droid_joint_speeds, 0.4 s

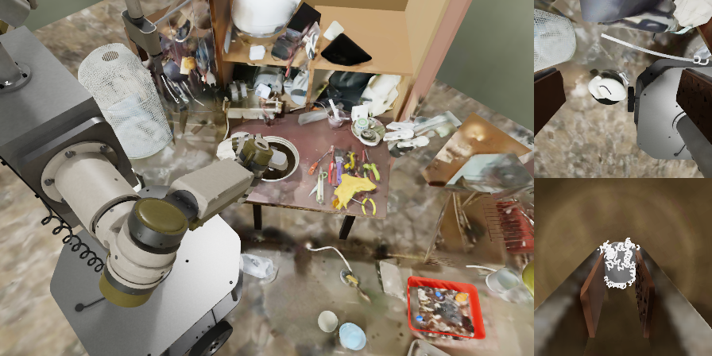R joints -42 107 -19 -130 -38 -151, 593 -38 26, 33 14 -93, 40 -92 0, 19. L joints 3 32 -104 93 -88 134, 406 377 396, 0 1 -100, 1 -100 -1, 84. Camera -14 -663 1249, 38 41 -83, 73 -68 0

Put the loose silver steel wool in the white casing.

[-0.01, -0.04, -0.08, -0.04, 0.01, 0.04, 0.43, 0.00, 0.00, 0.00, 0.00, 0.00, 0.00, 0.00]
